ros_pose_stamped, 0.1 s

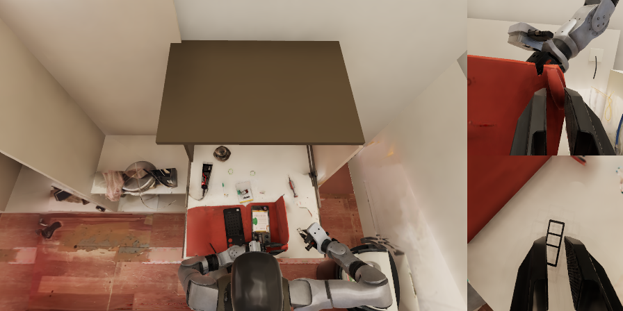R 193 -221 50, 50 50 -71, 68 -73 -4, 13. L 134 -123 107, 10 -95 29, -99 -7 8, 12. Camera 56 59 1055, 43 -1 -90, -1 -100 1
right_pose: {position: {x: 0.1927, y: -0.2207, z: 0.0505}, orientation: {x: -0.864, y: -0.329, z: -0.349, w: 0.156}}
right_gripper: {position: 0.0132}
left_pose: {position: {x: 0.1342, y: -0.1228, z: 0.1074}, orientation: {x: 0.459, y: -0.381, z: 0.572, w: 0.564}}
left_gripper: {position: 0.0118}

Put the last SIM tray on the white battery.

right_pose: {position: {x: 0.2270, y: -0.2362, z: 0.0670}, orientation: {x: -0.860, y: -0.344, z: -0.341, w: 0.162}}
right_gripper: {position: 0.0101}
left_pose: {position: {x: 0.1320, y: -0.1227, z: 0.1017}, orientation: {x: 0.464, y: -0.389, z: 0.565, w: 0.561}}
left_gripper: {position: 0.0000}
